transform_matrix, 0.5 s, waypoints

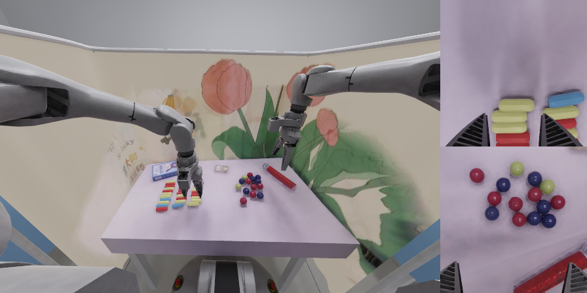R 431 -245 205, 0 8 -100, 100 0 0, 119. L 323 161 71, 6 0 -100, -3 100 0, 60. Base. Camera -122 25 578, 88 2 -48, 3 -100 1
right matrix: 0.001 1.000 0.001 0.431 0.996 -0.001 0.084 -0.245 0.084 0.001 -0.996 0.205; gripper: 0.119
left matrix: -0.997 -0.030 0.064 0.323 -0.030 1.000 0.000 0.161 -0.064 -0.002 -0.998 0.071; gripper: 0.060
base: 0.000 0.000 0.000

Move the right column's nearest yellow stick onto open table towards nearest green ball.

right matrix: 0.001 1.000 0.001 0.431 0.997 -0.001 0.083 -0.245 0.083 0.001 -0.997 0.205
left matrix: -0.997 -0.030 0.064 0.316 -0.030 1.000 0.000 0.162 -0.064 -0.002 -0.998 0.066
